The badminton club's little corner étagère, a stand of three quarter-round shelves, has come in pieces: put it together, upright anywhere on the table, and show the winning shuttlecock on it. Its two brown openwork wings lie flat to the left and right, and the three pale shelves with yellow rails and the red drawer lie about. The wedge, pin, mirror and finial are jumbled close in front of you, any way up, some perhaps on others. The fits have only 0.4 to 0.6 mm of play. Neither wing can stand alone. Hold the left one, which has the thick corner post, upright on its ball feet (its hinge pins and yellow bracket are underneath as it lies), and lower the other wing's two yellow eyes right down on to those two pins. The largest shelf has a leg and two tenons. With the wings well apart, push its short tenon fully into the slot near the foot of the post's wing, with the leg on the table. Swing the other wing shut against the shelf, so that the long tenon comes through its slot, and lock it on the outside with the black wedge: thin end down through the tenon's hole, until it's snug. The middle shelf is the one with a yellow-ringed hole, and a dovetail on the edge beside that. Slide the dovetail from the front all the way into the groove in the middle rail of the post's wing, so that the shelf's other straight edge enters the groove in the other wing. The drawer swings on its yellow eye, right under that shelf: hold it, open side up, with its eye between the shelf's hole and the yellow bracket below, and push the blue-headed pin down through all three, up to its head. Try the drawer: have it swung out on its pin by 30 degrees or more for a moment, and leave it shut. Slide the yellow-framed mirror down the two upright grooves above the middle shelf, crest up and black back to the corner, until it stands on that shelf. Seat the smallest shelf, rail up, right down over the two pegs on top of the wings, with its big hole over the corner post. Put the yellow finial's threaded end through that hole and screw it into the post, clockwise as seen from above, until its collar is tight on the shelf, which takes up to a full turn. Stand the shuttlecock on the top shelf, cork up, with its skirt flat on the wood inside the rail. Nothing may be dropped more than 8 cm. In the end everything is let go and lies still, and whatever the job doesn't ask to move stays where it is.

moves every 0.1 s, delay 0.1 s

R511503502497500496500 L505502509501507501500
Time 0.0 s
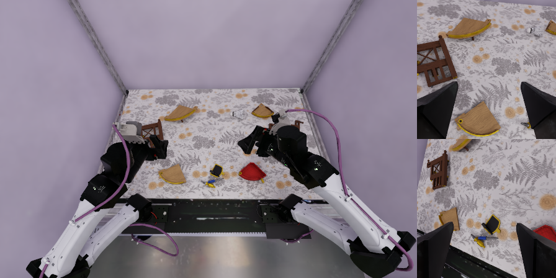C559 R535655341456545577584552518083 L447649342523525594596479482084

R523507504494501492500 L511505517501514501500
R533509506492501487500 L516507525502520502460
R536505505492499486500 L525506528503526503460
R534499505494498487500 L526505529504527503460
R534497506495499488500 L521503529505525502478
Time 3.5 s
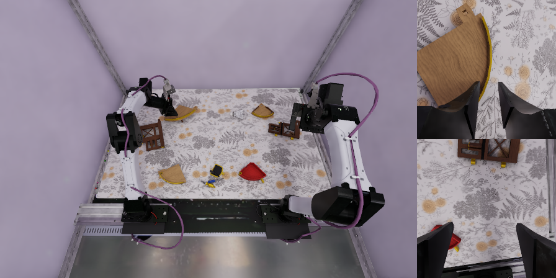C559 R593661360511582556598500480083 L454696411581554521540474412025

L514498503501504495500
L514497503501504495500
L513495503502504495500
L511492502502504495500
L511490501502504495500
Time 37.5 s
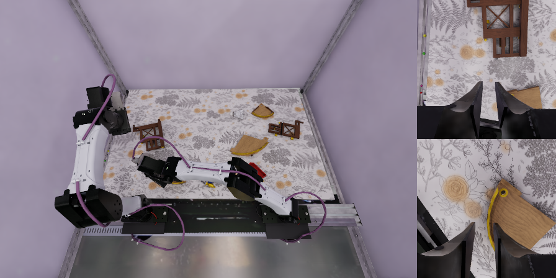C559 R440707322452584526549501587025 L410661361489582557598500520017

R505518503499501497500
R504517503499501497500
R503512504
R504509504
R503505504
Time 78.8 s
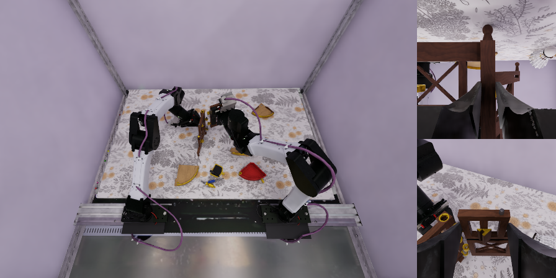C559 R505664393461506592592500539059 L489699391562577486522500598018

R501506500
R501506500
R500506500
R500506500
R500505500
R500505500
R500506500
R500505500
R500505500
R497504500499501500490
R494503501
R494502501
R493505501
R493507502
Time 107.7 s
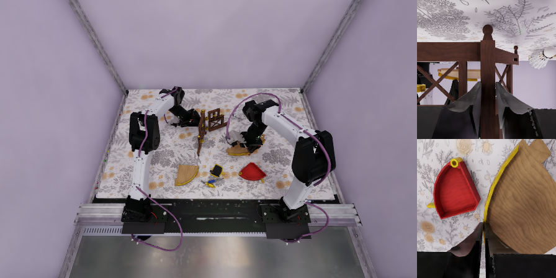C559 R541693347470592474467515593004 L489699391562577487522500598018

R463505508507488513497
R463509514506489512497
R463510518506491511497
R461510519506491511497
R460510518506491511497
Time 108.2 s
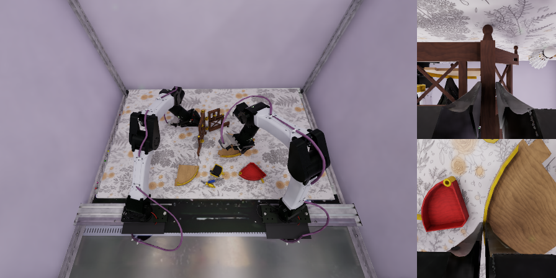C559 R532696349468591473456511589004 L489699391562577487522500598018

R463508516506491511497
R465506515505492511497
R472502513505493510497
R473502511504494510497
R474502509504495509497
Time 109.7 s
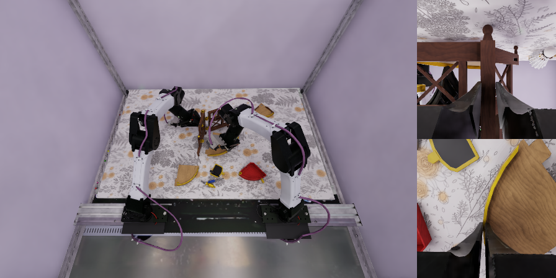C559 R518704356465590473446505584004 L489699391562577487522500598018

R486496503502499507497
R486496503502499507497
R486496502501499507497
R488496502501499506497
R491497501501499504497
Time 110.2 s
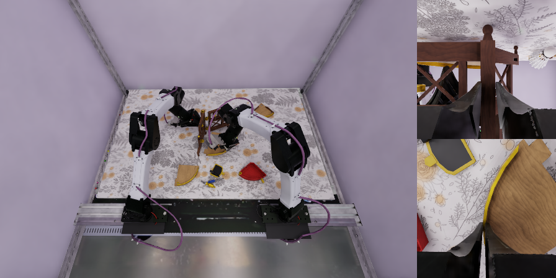C559 R516704356462589473446502584004 L489699391562577487522500598018

R495498501
R498498501
hold
hold
hold
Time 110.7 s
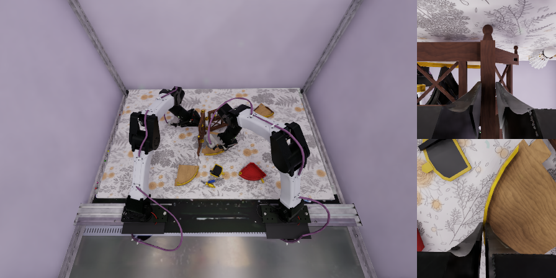C559 R514704356460588474445500584004 L489699391562577487522500598018

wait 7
R499500501
R496501503500499501497
R494501504
R493503503500499502497
R493506501
R493508498
R492508498
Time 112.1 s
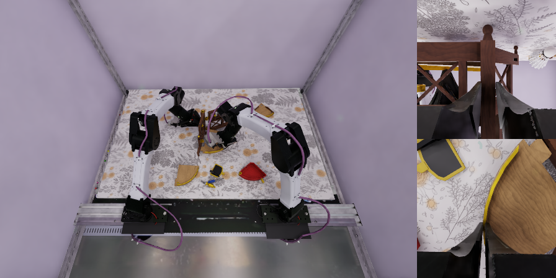C559 R513702358459588476445498584004 L489699391562577487522500598018

R492508499
R493508498
R495508498
R495508498
R495508498
R495508498
R495508499
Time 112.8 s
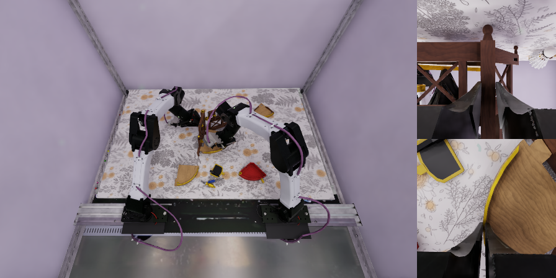C559 R512703358459588474444498583004 L489699391562577487522500598018

R497505500
R497501500
hold
hold
hold
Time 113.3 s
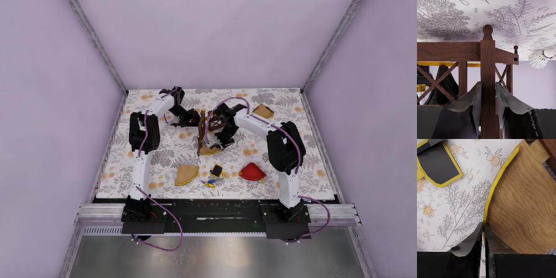C559 R510704358459587473444499583004 L489699391562577487522500598018

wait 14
R499499501
R496499501
R494500501
R492500502
R490500503
R489500503501499501497
R489500504
R489501504501498502497
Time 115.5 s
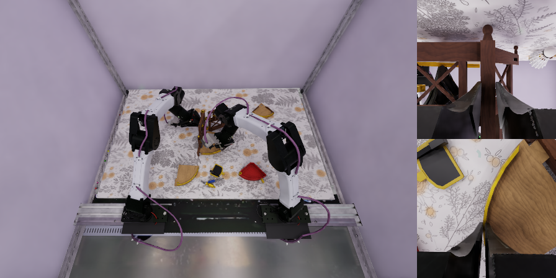C559 R510704357460587473446501584004 L489699391562577487522500598018

R489501505501498503497
R489501505501498503497
R489501505501498503497
R489501505501498503497
R490502505501498503497
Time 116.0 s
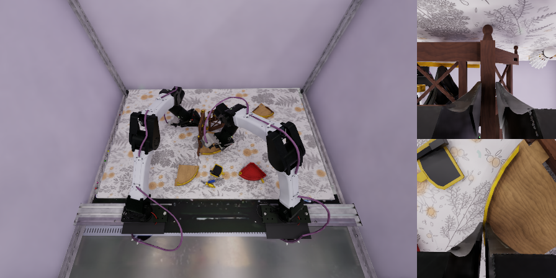C559 R510704357460587473446501584004 L489699391562577487522500598018

R491502504501498503497
R494502503
R495502503
R497502502
R498502502
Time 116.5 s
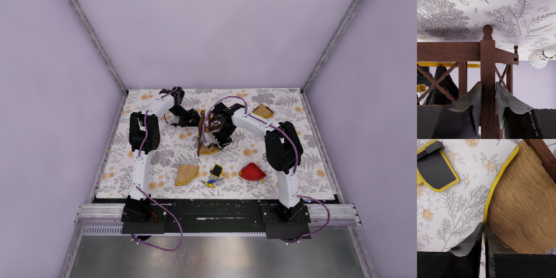C559 R508704358459587473445500584004 L489699391562577487522500598018

R499501501
R499501501
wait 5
R499501501501500500514
R499501500501500500514
R499501500501500500513
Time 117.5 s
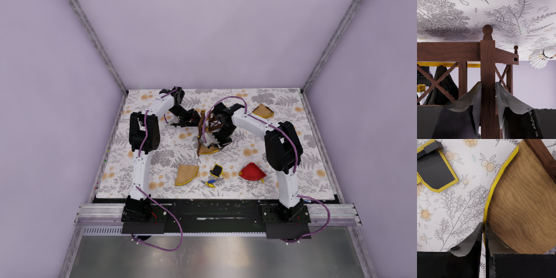C559 R507704359457586474444497583016 L489699391562577487522500598018

R504502497
R504502496
R504502496
R504502496
R504502497
R504501497
R505501497
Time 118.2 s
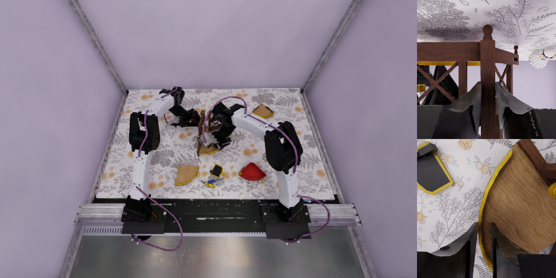C559 R506704359457586474444497583018 L489699391562577487522500598018

R505501497
R505501497
R505500498
R506500498
R506500498
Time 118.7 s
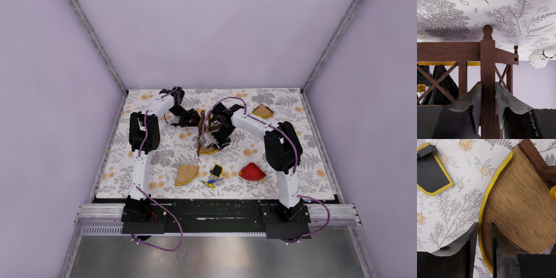C559 R506705359457586474444497583018 L489699391562577487522500598018

R506500498
R506500498
R505500498
R504499499
R503499499
R502499499
hold
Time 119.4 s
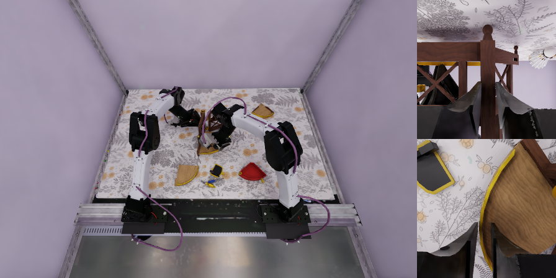C559 R507705359458587474444498583018 L489699391562577487522500598018

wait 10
R504494500499500500500
R507490499498500499500
R509483500
R507476502
R507470507501502503526
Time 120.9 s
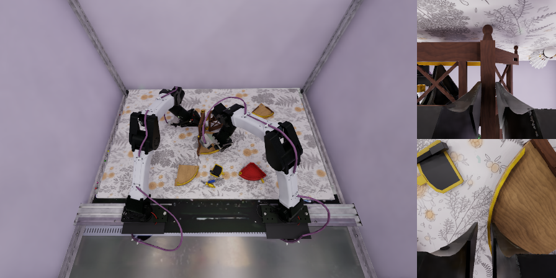C559 R509703357460587471445502583018 L489699391562577487522500598018

R507467507501503506526
R510468505500507509520
R510469503499510513500
R513469499498513517500
R517472495496516519500
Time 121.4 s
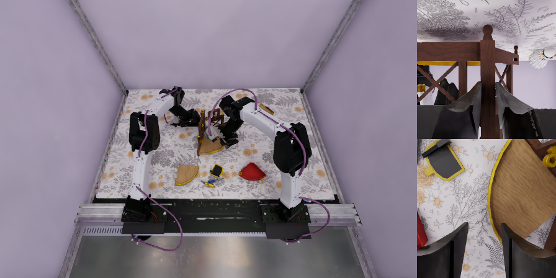C559 R515692358452584476453498588043 L489699391562577487522500598018

R518472495496518521500
R516471498496519522500
R513473503497519523500
R510475508498518524500
R503486524498516525500
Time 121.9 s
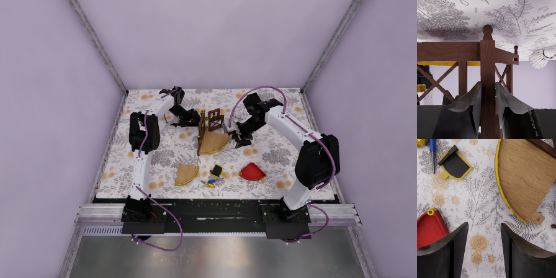C559 R526682356431572489478494597043 L489699391562577487522500598018

R497494538498515525500
R490504549499512523500
R486513553498509521500
R485520549497506518500
R486522549497506517500
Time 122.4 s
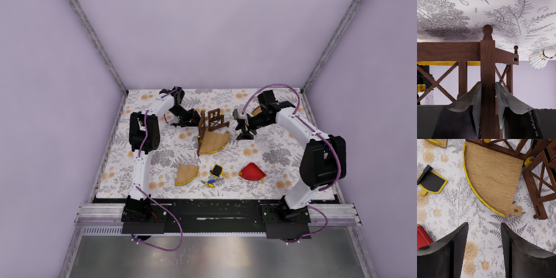C559 R526683369417555501497494600043 L489699391562577487522500598018

R488518551499506516500
R488513551500506516500
R489512551501506516500
R490509547502505515500
R490507543502504514500
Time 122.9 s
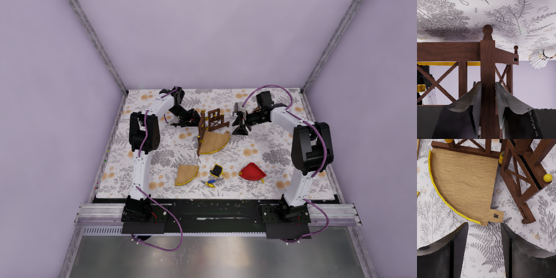C559 R524691382411545507507499600043 L489699391562577487522500598018

R491505539503503512500
R492504535503502511500
R494502527503501509500
R492502521503500507500
R489503517503499506500
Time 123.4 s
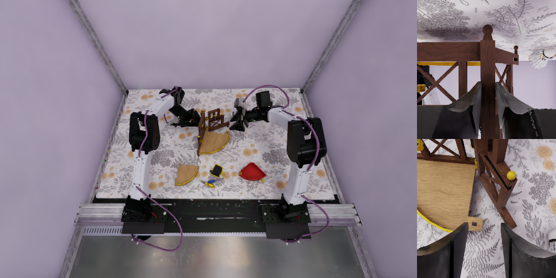C559 R523694390408538511513501599043 L489699391562577487522500598018

R487504515503499505500
R489505513503498504500
R488505511502498504500
R486506508502497503500
R484507508503497503500
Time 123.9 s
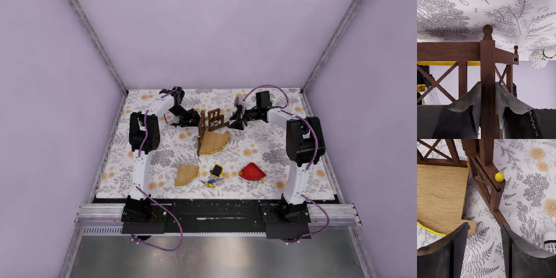C559 R522694393408536513515501599043 L489699391562577487522500598018

R483507507503497503500
R486507507503497502500
R489507507502497502500
R492508507502498502500
R493508507502498502500
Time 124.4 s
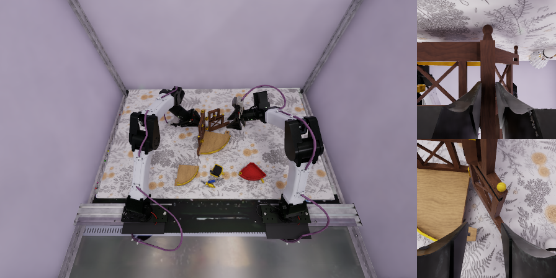C559 R519694393407535512513501599043 L489699391562577487522500598018

R493507507502498502500
R493507506502498502500
R493506505502498502500
R494501503502498501500
R496496502502498501500
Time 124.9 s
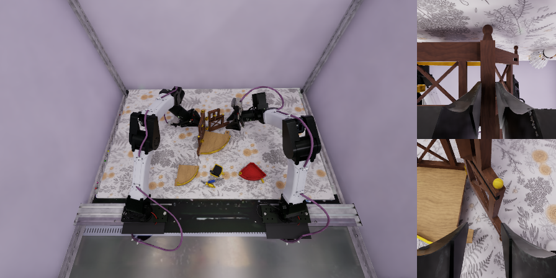C559 R518698394407535512513501599043 L489699391562577487522500598018

R498494502
R500497500
R501501498
R502503498
R502503498
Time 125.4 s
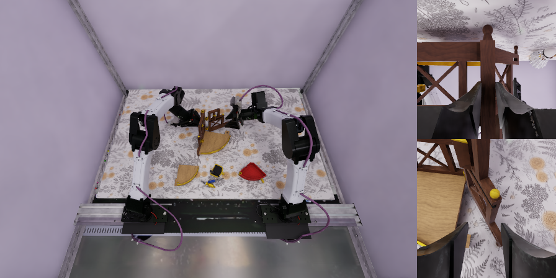C559 R517695395406533511511499599043 L489699391562577487522500598018

R502503498
R502503498
R502502498
R502502499
R501502499
hold
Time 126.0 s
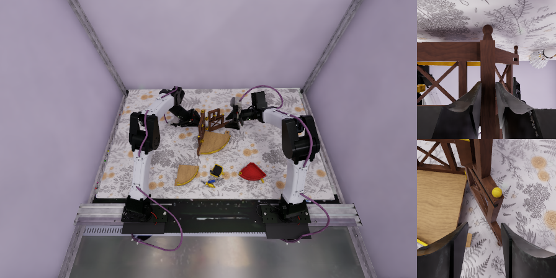C559 R517696394406534511511499599043 L489699391562577487522500598018

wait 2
R492503503500501501500
R482506506
R479508504501503501500
R478510499500503501500
R487507492500505500500
R497503491501506500500
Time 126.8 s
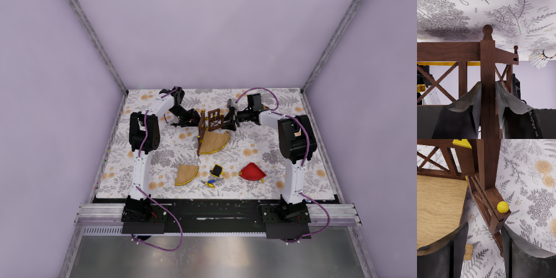C559 R512699394406532511511499599044 L489699391562577487522500598018

R500500486500506500500
R499493486499505500500
R498490486499504500500
R497490488499503500500
R496491488
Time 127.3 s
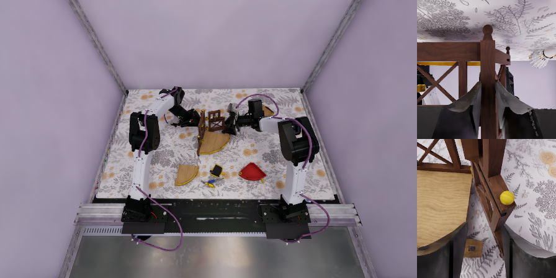C559 R514702390407533515516500599044 L489699391562577486522500598018

R496490488
R496490489500502500500
R496490491
R495490494
R495490496
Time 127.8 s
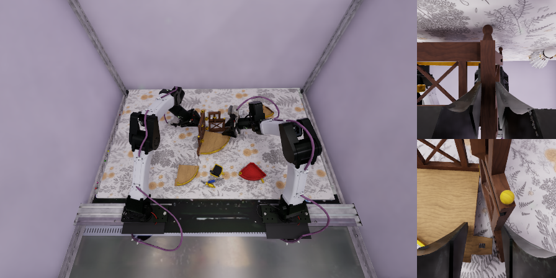C559 R514702387407533515516500599044 L489699391562577486522500598018

R495490496
R495490496
R495490496
R496490497
R497491499
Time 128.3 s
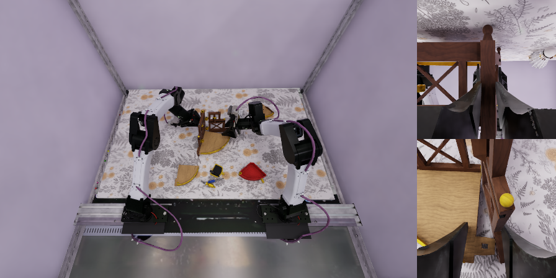C559 R513701386407533516517501598044 L489699391562577486522500598018

R499494501
R501497503
R502500503
R502500503
R502500503
R502500503
R502500503
R502501503
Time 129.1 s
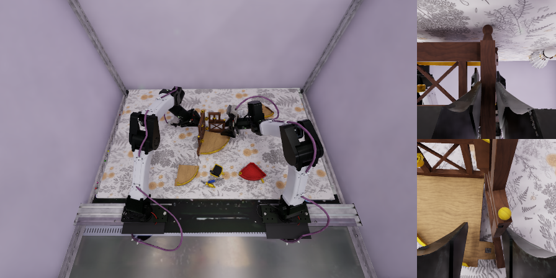C559 R512699385407533516517501599044 L489699391562577486522500598018

R502501502
R501501502
hold
R501501498500501499500
R501500495500502499500
R501500494
R501498492
R500496492500503500500
R500497493
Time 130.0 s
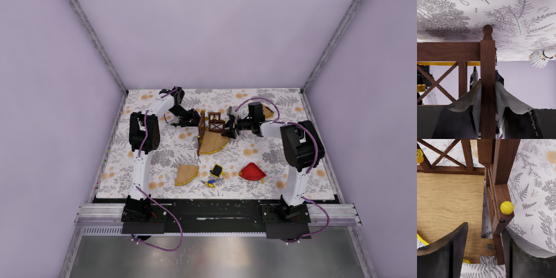C559 R513700384408534518519499598044 L489699391562577486522500598018

R498497491
R496498491
R495499491
R494499489498501501500
R494499487
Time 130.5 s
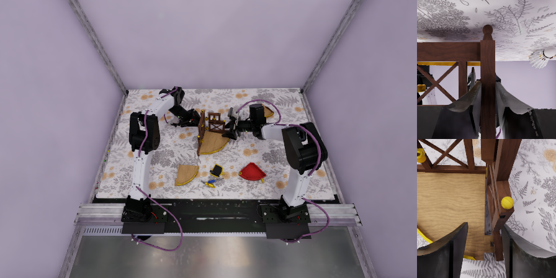C559 R514699383408533522522498597044 L489699391562577486522500598018

R494499487
R494499489
R494500491497499500500
R494500492497499500500
R494500492
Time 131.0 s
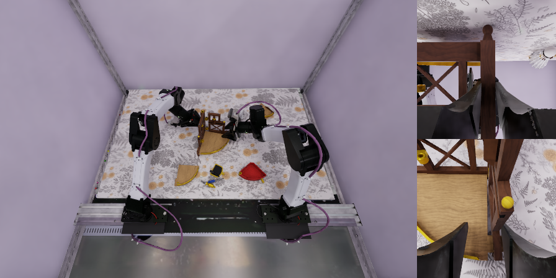C559 R514699382409533523524498597044 L489699391562577486522500598018

R495500492
R495500492
R496501493498498501500
R496501494
R496501494
